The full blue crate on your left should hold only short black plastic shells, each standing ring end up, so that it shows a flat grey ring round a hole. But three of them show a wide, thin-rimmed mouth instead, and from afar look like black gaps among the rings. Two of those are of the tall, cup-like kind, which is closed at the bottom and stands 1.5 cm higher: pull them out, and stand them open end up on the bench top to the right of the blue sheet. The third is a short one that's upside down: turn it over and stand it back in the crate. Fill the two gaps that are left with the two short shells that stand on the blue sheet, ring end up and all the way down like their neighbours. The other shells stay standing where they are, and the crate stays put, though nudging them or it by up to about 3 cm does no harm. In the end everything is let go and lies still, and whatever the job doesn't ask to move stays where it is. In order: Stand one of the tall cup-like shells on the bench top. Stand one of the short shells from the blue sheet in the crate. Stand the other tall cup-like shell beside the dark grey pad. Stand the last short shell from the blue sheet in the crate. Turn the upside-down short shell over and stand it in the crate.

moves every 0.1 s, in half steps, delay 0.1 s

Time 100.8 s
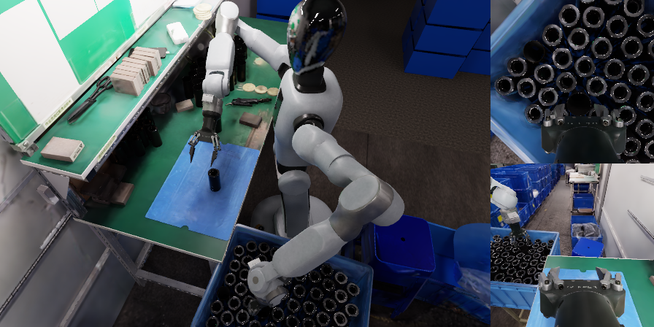C550 R455721427483559421402498519075e477653577 L515791325499600497591502541063e572649346

L502518500500500498467
L502508500500500498467
L498500500500500500475
L498500500500500500480
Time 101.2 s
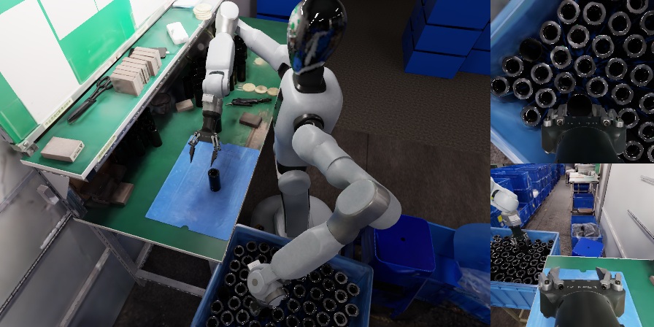C550 R455721427483559421402498519075e477653577 L516793325499600497591502541052e571650346

L498500500500500500479
L500500500500500500479
L500482500
L500464500
L498428500
L498402502
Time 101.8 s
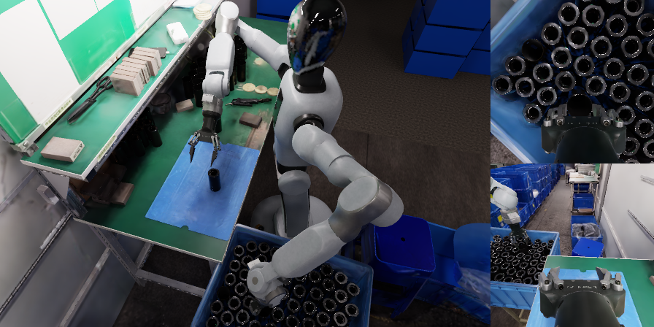C550 R455721427483559421402498519075e477653577 L516786325500600498591501541052e574646348

L494380499
L494374501e530436548
L491370506e525438549
L492372511500504502490
